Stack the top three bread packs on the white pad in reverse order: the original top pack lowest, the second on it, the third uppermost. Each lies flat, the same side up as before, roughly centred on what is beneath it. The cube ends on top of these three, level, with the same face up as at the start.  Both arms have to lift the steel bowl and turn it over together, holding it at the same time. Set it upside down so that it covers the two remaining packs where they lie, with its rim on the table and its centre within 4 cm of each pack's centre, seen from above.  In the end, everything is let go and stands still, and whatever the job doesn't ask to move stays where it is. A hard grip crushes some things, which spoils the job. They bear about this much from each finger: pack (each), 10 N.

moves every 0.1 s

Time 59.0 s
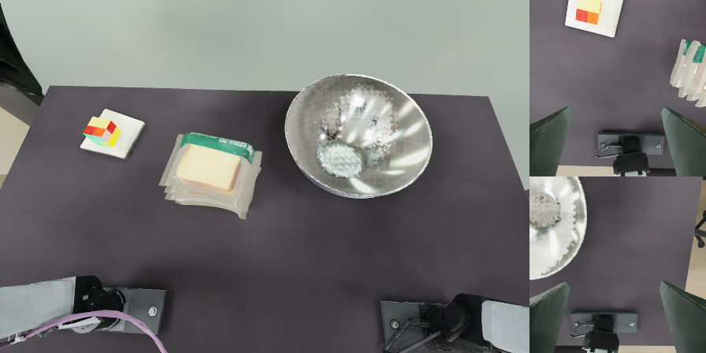C567 R590563302501587548600501497087 L413563307500588547600500499087

L496510504499501500500
L493520509499502500500
L490530514499504500500
L487534515499505500500
L489531513499506499500
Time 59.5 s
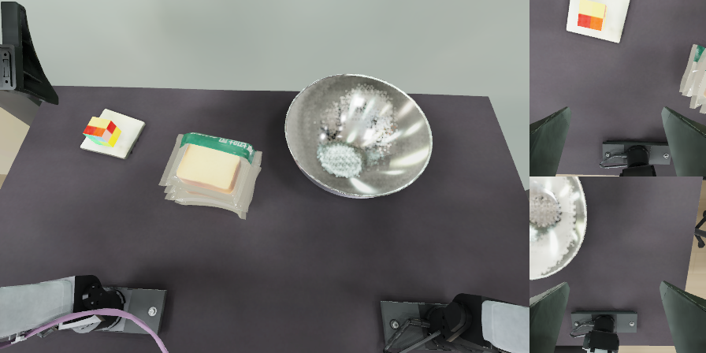C567 R590563302501587548600501497087 L409574312500589545600501497087

L490532513498507499494
L489535515499508499494
L488539517498508499500
L488541516498508498500
L488540516498508498500
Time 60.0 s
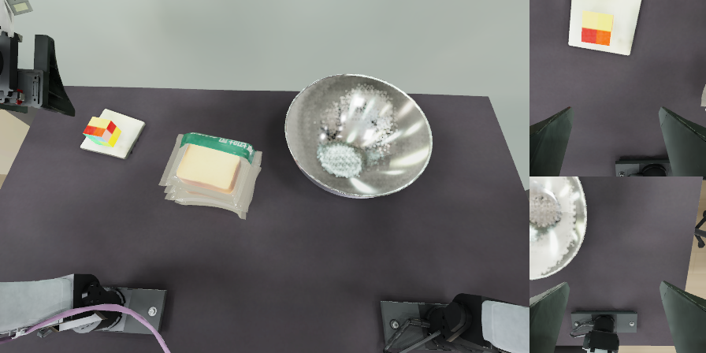C567 R590563302501587548600501497087 L404589318503590543600501491082

L489540515498508498500
L489540515499508499495
L490541515499507499495
L490538513499507498500
L493528509499506498500
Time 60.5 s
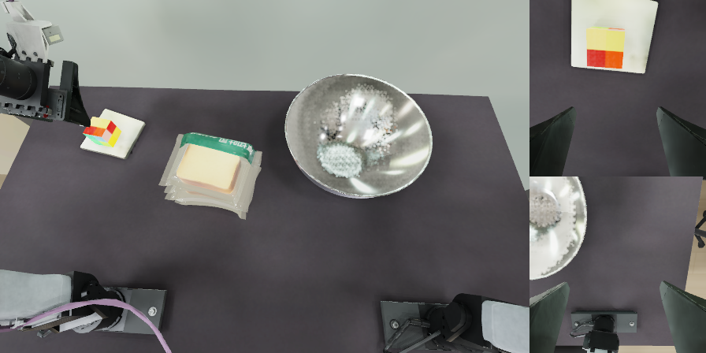C567 R590563302501587548600501497087 L399605324506591540599501484077

L495523507500505498500
L497520508501505498500
L497520508500504498500
L497520506499504498500
L497517506500504498500
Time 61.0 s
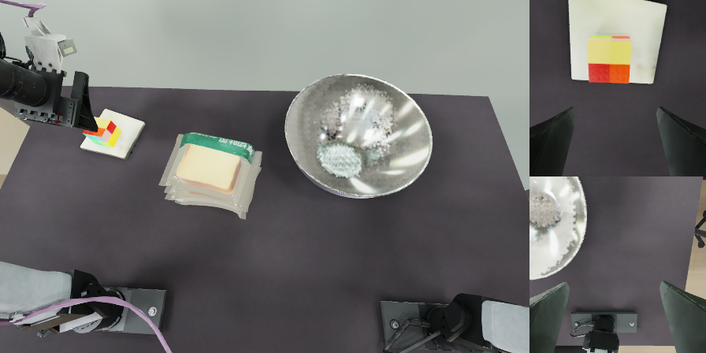C567 R590563302501587548600501497087 L398612327507592539598501480077

L497514505501503498500
L498512504501503498500
L499511504500502498500
L499512504500502498500
L498512504501502498500
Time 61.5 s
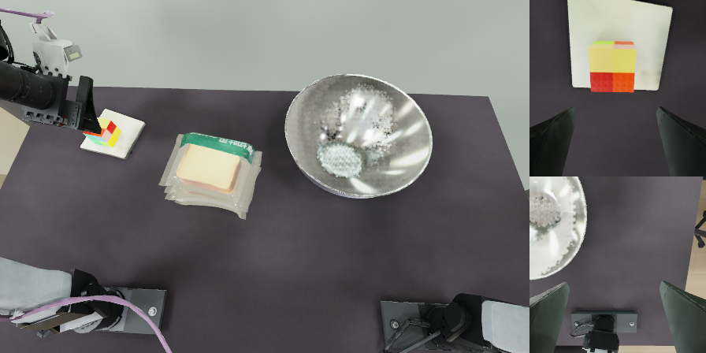C567 R590563302501587548600501497087 L397616328508592539598501479077

L499509503501502498500
L499506502
L500504502
L500504502
L500504502
L500504502
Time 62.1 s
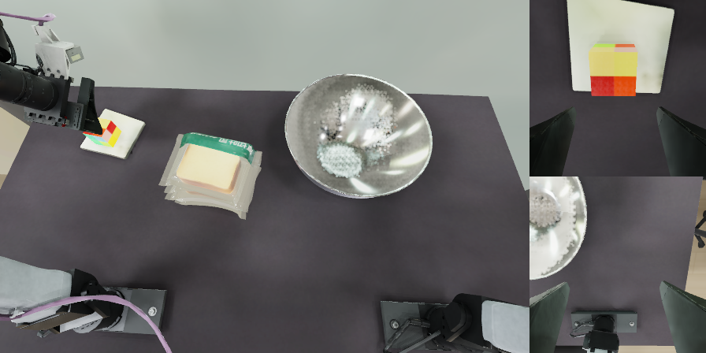C567 R590563302501587548600501497087 L397617329509591540598500478077

L500503501
L500502500
hold
hold
hold
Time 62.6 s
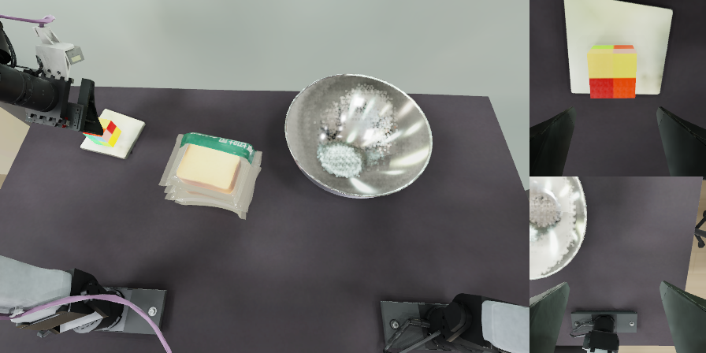C567 R590563302501587548600501497087 L397618329510591540597499477077

hold
L500506502
L500512504
L501521505
L503526506
L505528507498500500493
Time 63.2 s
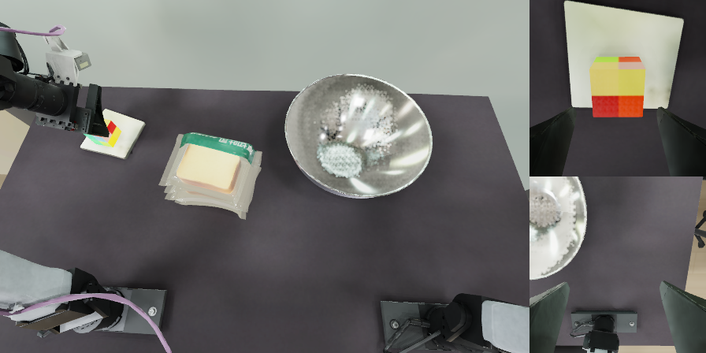C567 R590563302501587548600501497087 L396625332510591541597500477076

L506527508498500500493
L506521507498500500489
L506516506499500500492
L505509504499499500487
L504505502499499500491
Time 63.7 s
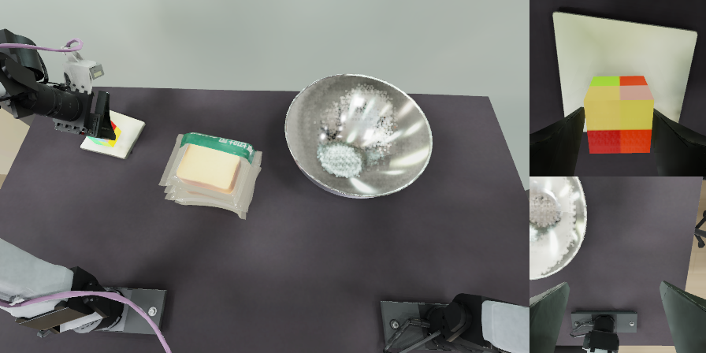C567 R590563302501587548600501497087 L396632334511591540597499476057

L504502501499499500486
L504501502499499501487
L504500502500499501486
L504500502500499501486
L503500501499499500493
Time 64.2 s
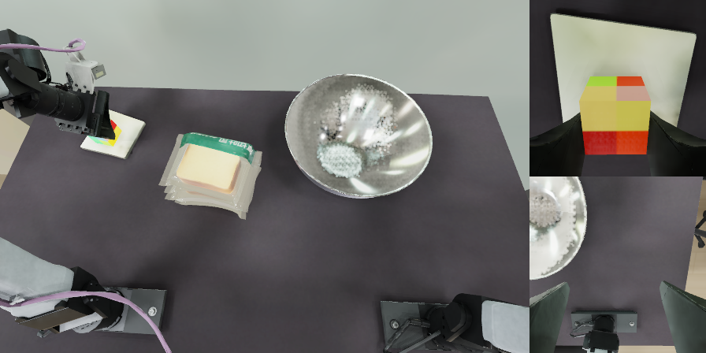C567 R590563302501587548600501497087 L397633334511591540597499477048

L502500500499499500493
L501499500499499500493
hold
L501495500
L501490500
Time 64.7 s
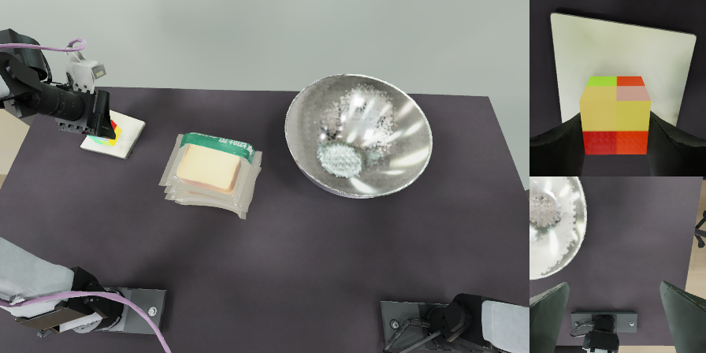C567 R590563302501587548600501497087 L397633334510591540597499478048

L501480500
L500469502
L497470506503500501490
L494473512507500502490
L494476511507500502490
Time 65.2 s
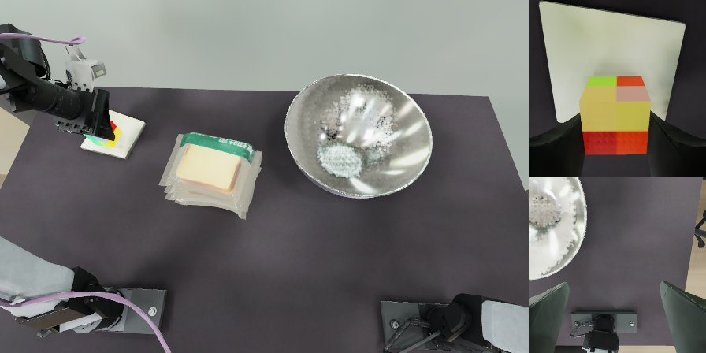C567 R590563302501587548600501497087 L399631332512593535597496478048

L495478509506500502490
L495478509506500502490
L495478509506500502490
L495480508506500502490
L497485506504500502490
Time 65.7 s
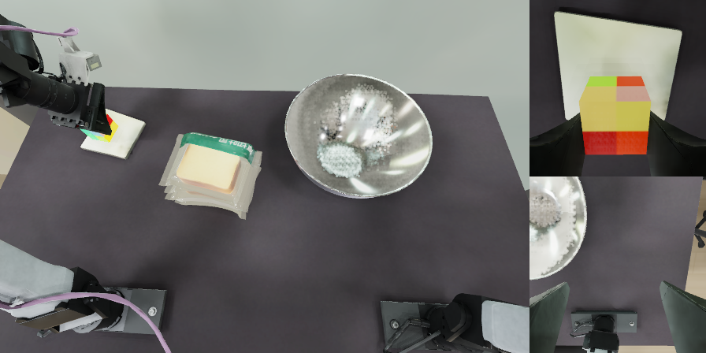C567 R590563302501587548600501497087 L398626334510592539597498477048

L498493502
hold
L499502499
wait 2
L496499497
L493497495
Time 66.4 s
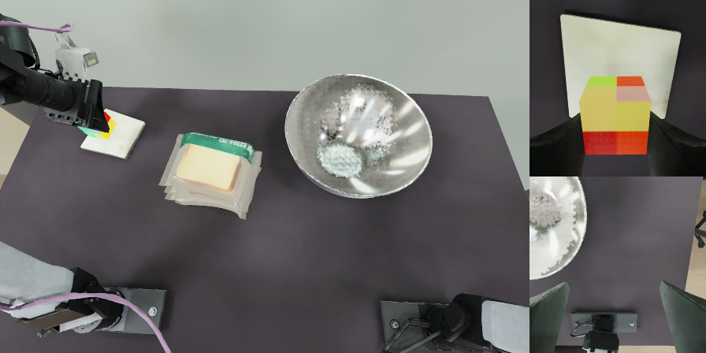C567 R590563302501587548600501497087 L398625334510592539597499478048

L483495488
L473494484
L466495479
L467500475502503499490
L472505473501504498490
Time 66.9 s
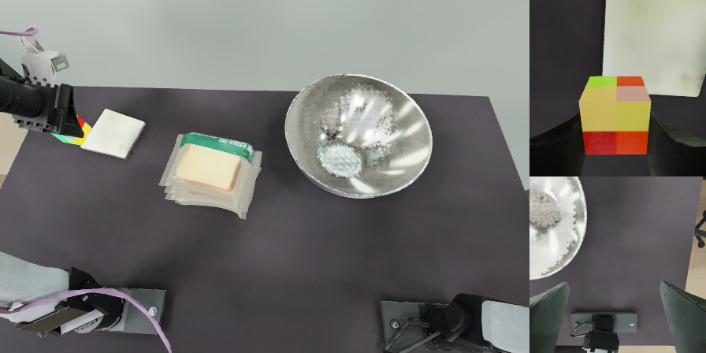C567 R590563302501587548600501497087 L384622328506591541598502481048

L474510470499505497490
L476513470499505497490
L479513473499505497490
L484516476499505497490
L489518480500505496490
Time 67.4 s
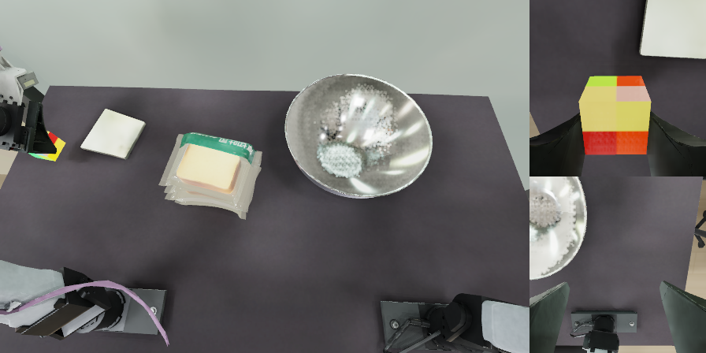C567 R590563302501587548600501497087 L371623319506591541598502480048

L494520483499504496490
L499523488499504496490
L503525492499503496490
L505526493499503495490
L505526492498502495490
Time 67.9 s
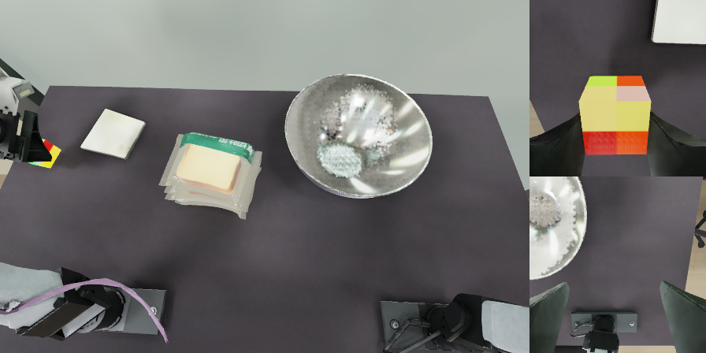C567 R590563302501587548600501497087 L368625316506591542598504478048

L506527493498502495490
L507529493498501494490
L508529493497501494490
L508528493497501494490
L508525493497501494490
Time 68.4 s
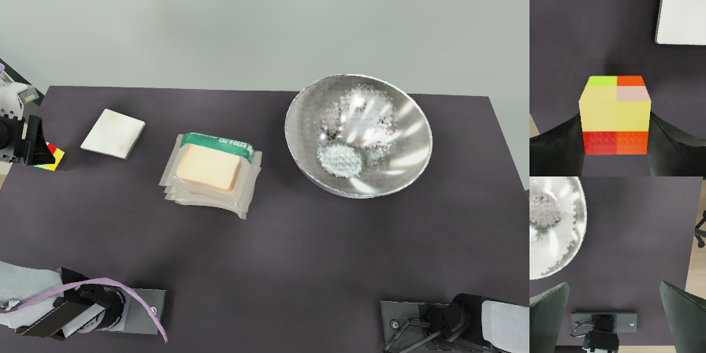C567 R590563302501587548600501497087 L368629316506591542597504478048

L508522493498501494490
L508520493498501495490
L508520493498501495490
L507519493498501495490
L507518494498501495490
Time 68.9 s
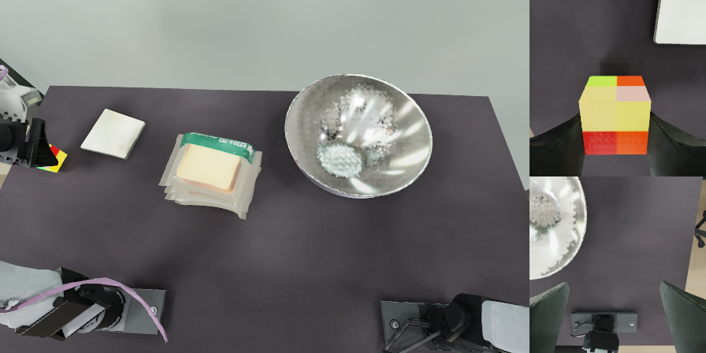C567 R590563302501587548600501497087 L369631316507591541597502478048

L506515495498501495490
L504509497499501497490
L502504499
hold
hold
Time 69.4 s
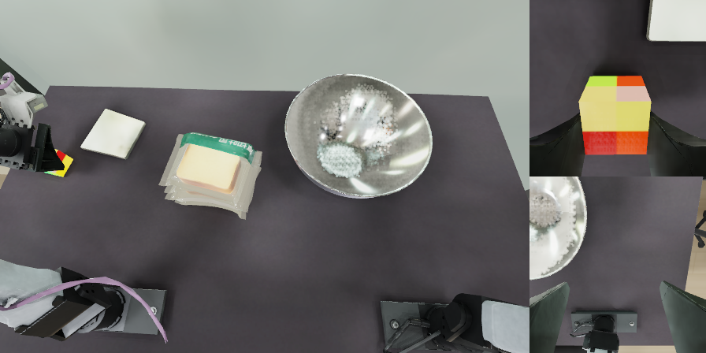C567 R590563302501587548600501497087 L370634315511591540597499477048

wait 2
R493501501500498501500
R486503503500496501500
R476505505499493502500 L500500500499499500514
R468506508500491503500
R463506510500490504500 L500499500500500500511
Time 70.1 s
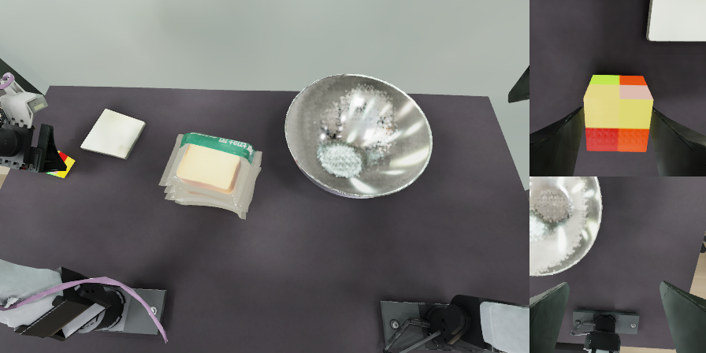C567 R583564303496588547600502505087 L370634315511591540597499476061

R460507510500489505500
R458508510500489505494 L499494499500499500509
R457509510499489506494 L499489498500499500509
R456509509499489506488 L499479496500500500509
R455509509499488507491 L497468497
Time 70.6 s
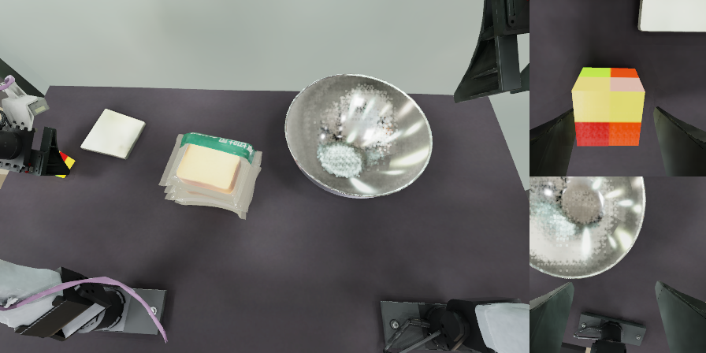C567 R567567307485588546597505522076 L372634312514592536597494477072

R455509508499488507486 L497456500505502505500
R455509508498488507491 L498447503508503509500
R457510507498489506486 L508446500510506513500
R458509507499489506491 L518451497511509516500
R467506504499492506495 L521464493508508514500
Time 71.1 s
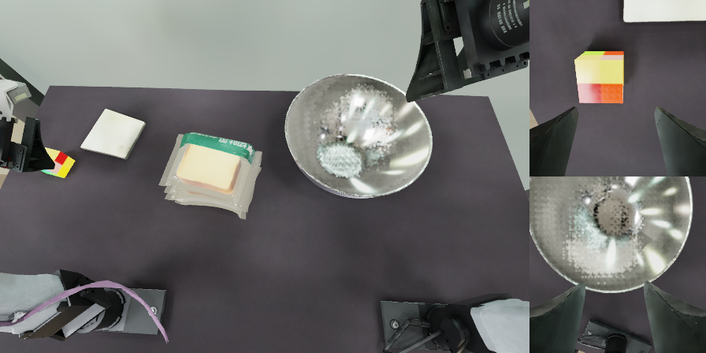C567 R551571311474587542592509537056 L376618310507590544596505473073

R469506502499492506491 L526474490506509514500
R469507503499492505493 L529479489505508514500
R467508503498492505495 L532480487505509515500
R466509503498491505491 L532479489507509516500
R466508504498491505493 L533482488507508516500
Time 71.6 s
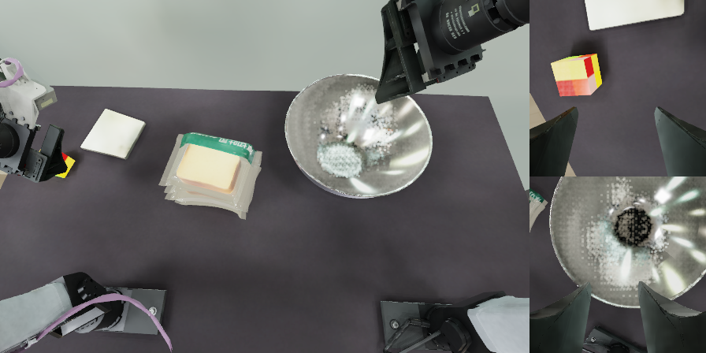C567 R541574313467586538588513546043 L390611306500586551589523460073

R468506503499492505494 L531485488506507515500
R466505504499491506490 L531487488506507515494
R464504505500491506493 L531488488507506515494
R467503504500491506495 L527490488507505513500
R465501504501491506490 L526489488508504513500
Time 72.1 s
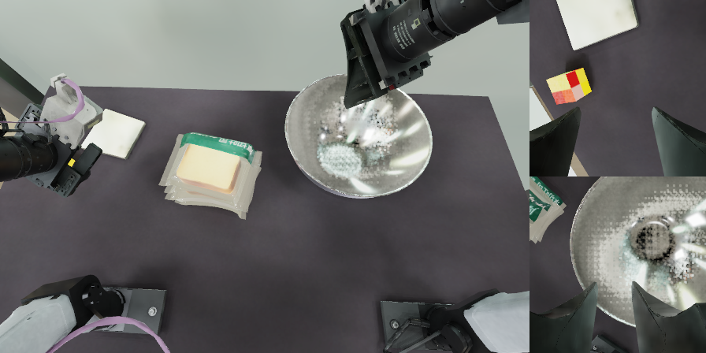C567 R530579314461586533582516555030 L406607302496581559575541449068

R464499505502490507493 L528490487509505514500
R466497505502491506494 L523491488508503512500
R465497505502490506490 L521490487509503512493
R462496507503490507493 L523491486510503512493
R466495506503490507495 L520492487509503510500
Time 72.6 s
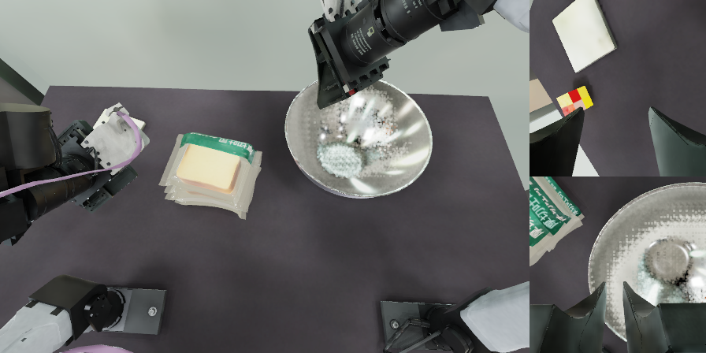C567 R518583316455585528576519563015 L422605297497573568558556442062

R464496505503489507493 L518491485510502510500
R462496506503488507494 L520491483511503511500
R466495505503490506500 L514493485509501509500
R464497504503489507500 L512491485511501508493
R461497506503488507500 L516489484513503508493
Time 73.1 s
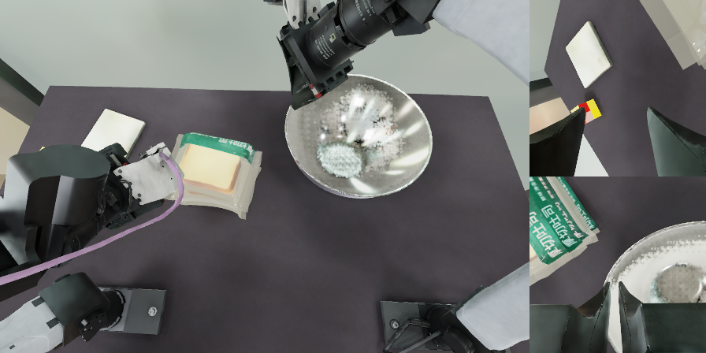C567 R507586318449583524568521570007 L435603291502566575542568440057

R467495504503489507500 L512491487512501506500
R464498503503488507495 L511489488514501506500
R461499504503488507495 L515488486515503508500
R466497503503489507500 L511490490513502506500
R465500502503488507500 L513488491515502505500
